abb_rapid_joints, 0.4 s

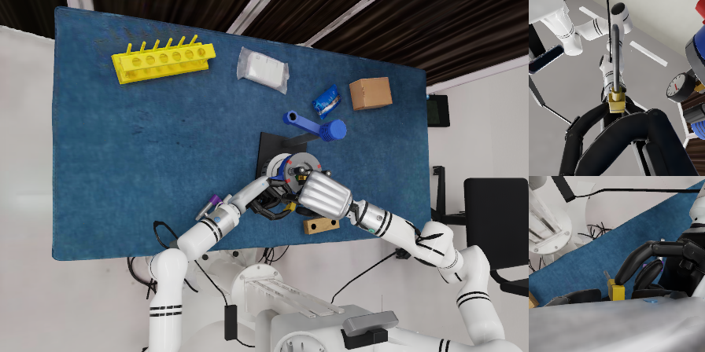R joints 45 -112 74 -110 45 47 190, 328 88 208, -33 29 -90, 51 85 9, 30, tips -12 96 120, -29 121 146, -26 72 85, -38 80 64, -56 81 57. L joints -3 -111 -79 -77 -124 53 178, 325 92 206, -23 -81 55, 85 -44 -29, 16, tips 21 98 107, 47 119 135, 41 79 83, 54 82 67, 68 86 54. Camera 345 507 967, 6 -42 -91, -1 -91 42
T_ROB_R: MoveAbsJ [45.2,-112.0,74.0,-110.2,44.6,46.6,189.7], vmax, fine, tool0;
T_ROB_R: g_MoveTo 30.2;
T_ROB_R: Set_thumb [-11.8,96.2,119.6];
T_ROB_R: Set_index [-28.6,121.0,145.7];
T_ROB_R: Set_middle [-25.9,71.6,85.4];
T_ROB_R: Set_ring [-37.6,79.9,64.4];
T_ROB_R: Set_little [-55.7,81.0,57.0];
T_ROB_L: MoveAbsJ [-3.1,-110.8,-78.8,-77.2,-124.1,52.7,177.6], vmax, fine, tool0;
T_ROB_L: g_MoveTo 16.4;
T_ROB_L: Set_thumb [21.4,97.8,107.3];
T_ROB_L: Set_index [47.3,118.8,134.9];
T_ROB_L: Set_middle [40.6,79.3,83.0];
T_ROB_L: Set_ring [53.7,82.0,66.9];
T_ROB_L: Set_little [68.0,85.6,54.1];

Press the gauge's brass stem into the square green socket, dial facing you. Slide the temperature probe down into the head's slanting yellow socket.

T_ROB_R: MoveAbsJ [45.3,-111.0,71.6,-109.9,43.2,44.5,192.0], vmax, fine, tool0;
T_ROB_R: g_MoveTo 27.8;
T_ROB_L: g_MoveTo 0.0;
T_ROB_L: Set_thumb [21.6,97.6,107.6];
T_ROB_L: Set_index [47.2,118.1,134.7];
